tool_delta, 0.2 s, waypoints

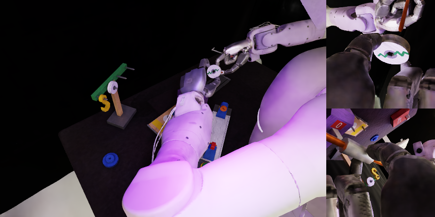R 260 508 665, -37 77 -52, 80 -1 -60, 14, tips -52 -84 193, -47 -103 193, -28 -77 100, -9 -79 93, 10 -87 83. L 174 426 545, 60 40 69, -55 -42 72, 43, tips -53 71 198, -54 127 200, -23 75 103, -3 77 97, 16 85 87. Camera 703, 0 75 66, 100 1 0

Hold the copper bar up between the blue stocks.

R500500500500500500486t500500500 L500500501500500500457t500500500i500500500
